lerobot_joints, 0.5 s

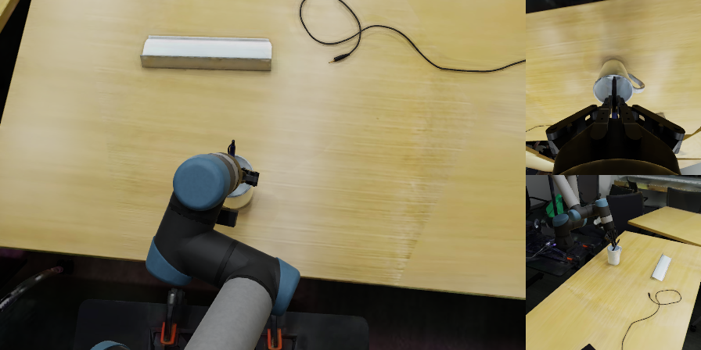R joints -202 -94 140 -156 -86 168, 446 -19 155, 35 -6 -94, 17 99 0, 10. Camera 150 -98 1150, 28 1 -96, 4 -100 0
{"j1.pos": -202.4, "j2.pos": -94.5, "j3.pos": 140.0, "j4.pos": -155.5, "j5.pos": -85.8, "j6.pos": 168.0, "grip.pos": 12}

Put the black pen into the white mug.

{"j1.pos": -202.6, "j2.pos": -91.4, "j3.pos": 141.9, "j4.pos": -160.5, "j5.pos": -85.8, "j6.pos": 167.8, "grip.pos": 0}
